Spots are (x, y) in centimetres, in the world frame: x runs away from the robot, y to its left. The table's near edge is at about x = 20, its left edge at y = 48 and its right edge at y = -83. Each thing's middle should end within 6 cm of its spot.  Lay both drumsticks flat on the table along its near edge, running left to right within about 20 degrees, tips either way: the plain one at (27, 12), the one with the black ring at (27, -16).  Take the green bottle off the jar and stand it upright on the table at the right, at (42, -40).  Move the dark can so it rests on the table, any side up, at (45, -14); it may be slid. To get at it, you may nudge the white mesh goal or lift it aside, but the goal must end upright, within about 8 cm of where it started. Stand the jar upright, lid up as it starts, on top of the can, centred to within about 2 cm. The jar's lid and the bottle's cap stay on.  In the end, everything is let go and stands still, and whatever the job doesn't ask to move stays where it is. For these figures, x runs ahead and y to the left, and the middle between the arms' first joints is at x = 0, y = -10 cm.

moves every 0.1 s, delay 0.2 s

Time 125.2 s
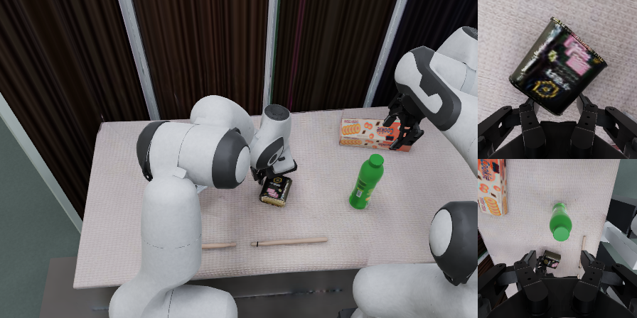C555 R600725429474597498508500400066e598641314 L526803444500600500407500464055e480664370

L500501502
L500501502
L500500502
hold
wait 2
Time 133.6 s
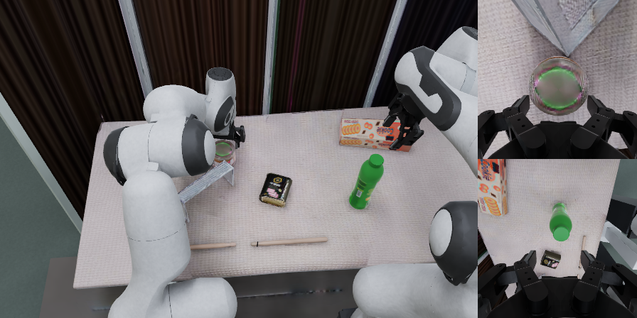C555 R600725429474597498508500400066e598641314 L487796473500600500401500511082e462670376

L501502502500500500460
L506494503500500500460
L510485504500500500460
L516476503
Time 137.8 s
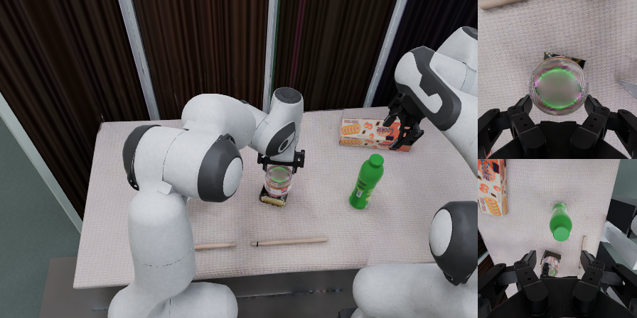C555 R600725429474597498508500400066e598641314 L532782439501600499401501511076e477654358

L497499499
L497499499
L497499499
L497499498
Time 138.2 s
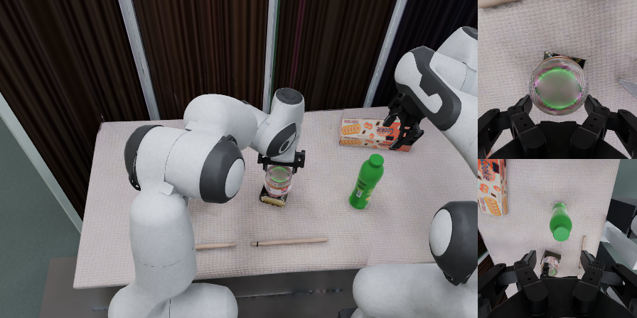C555 R600725429474597498508500400066e598641314 L532782439500600500401500511076e477654358

L498499498
L499499498
L500499498
hold
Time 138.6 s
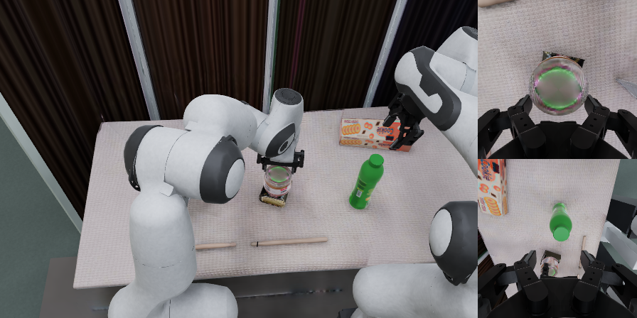C555 R600725429474597498508500400066e598641314 L531782439500600500401500511076e477654357

hold
L500499499500500500514
L500499499500500500509
L500499499500500500509
hold
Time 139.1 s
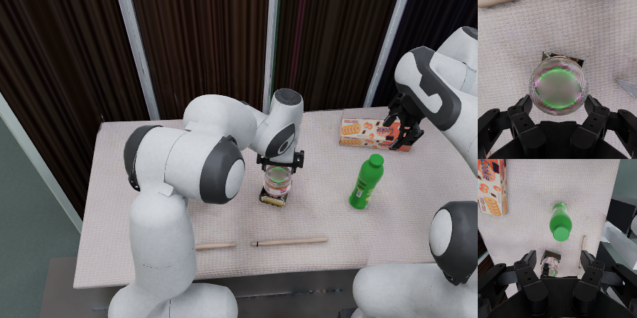C555 R600725429474597498508500400066e598641314 L531782439500600500401500511082e477654357

L501490503
L501481506
L501470507
L501461506
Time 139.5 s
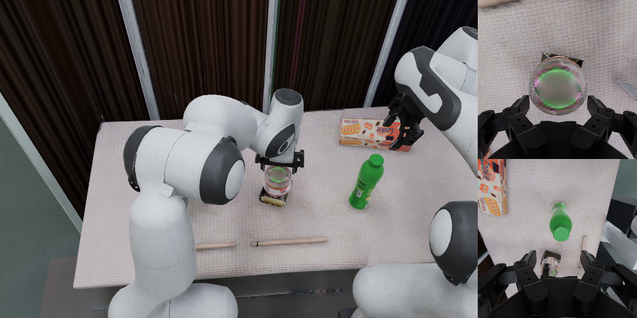C555 R600725429474597498508500400066e598641314 L531781439500600501401500511085e477653356

L502454505
L502450504
L502449502
L501449501
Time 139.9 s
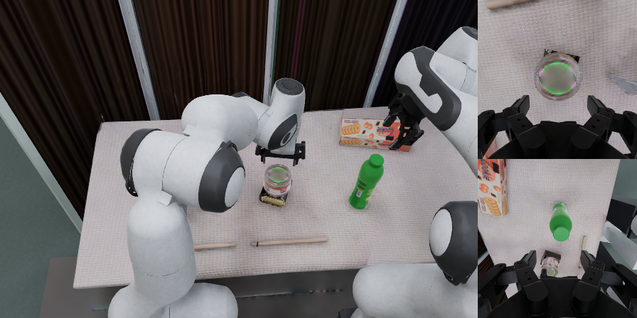C555 R600725429474597498508500400066e598641314 L531768441500600502400499509085e477650349

L501464501498502500500
L501478501498502500500
L502492500497502499500
L502499500497502499500
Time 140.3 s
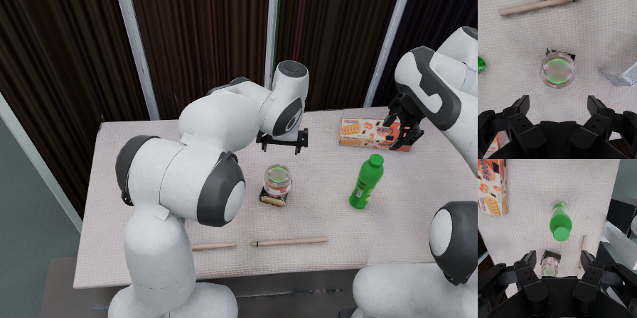C555 R600725429474597498508500400066e598641314 L531757441499600503400498509085e477647344

L502501501497502499500
L502501501497502499500
L503501502497501499500
L504501503
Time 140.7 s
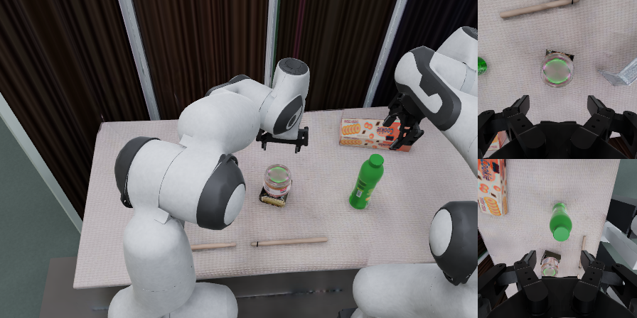C555 R600725429474597498508500400066e598641314 L531757440499600502401499510085e477647343

L504501504
L503501503
L502501502
hold
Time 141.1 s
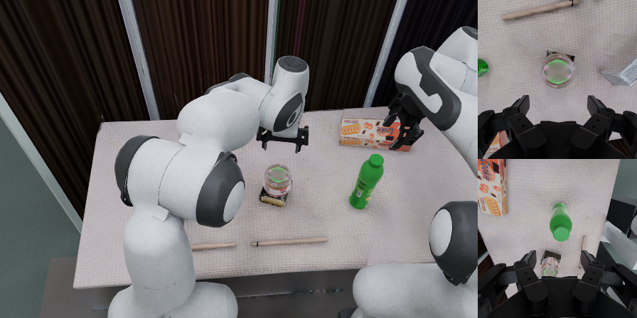C555 R600725429474597498508500400066e598641314 L531757441500600500401500511085e477647345

hold
hold
hold
hold
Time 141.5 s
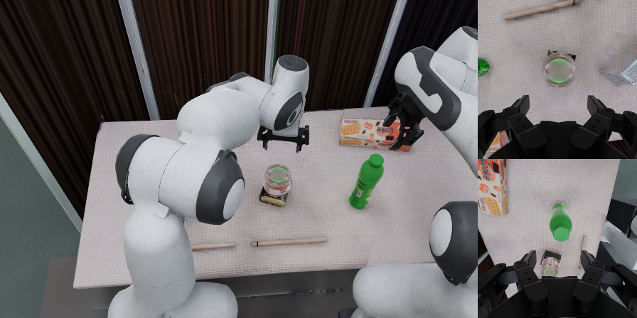C555 R600725429474597498508500400066e598641314 L532757441500600499401500511085e477648346

hold
hold
hold
hold
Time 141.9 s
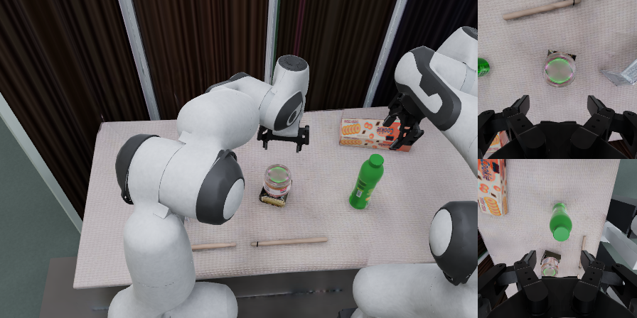C555 R600725429474597498508500400066e598641314 L532757441500600499401500511085e477648346

hold
hold
hold
hold
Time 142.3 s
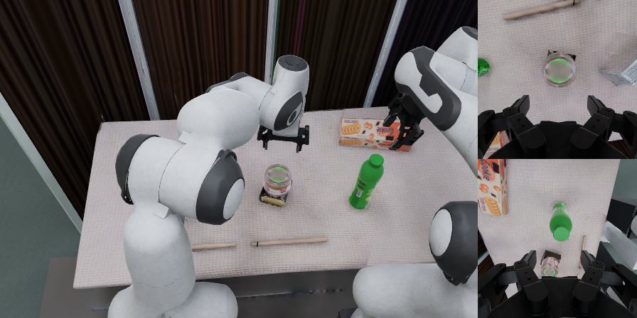C555 R600725429474597498508500400066e598641314 L532757441500600499401500511085e477648346

hold
hold
hold
hold
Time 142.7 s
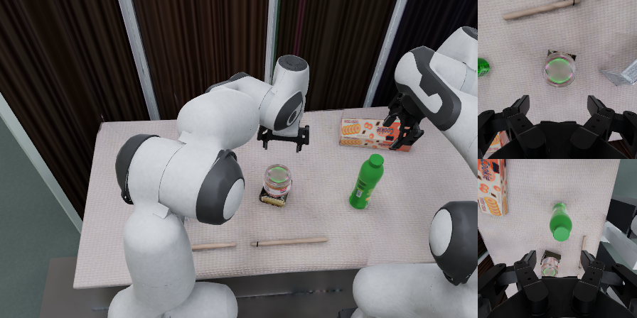C555 R600725429474597498508500400066e598641314 L532757441500600499401500511085e477648346

done
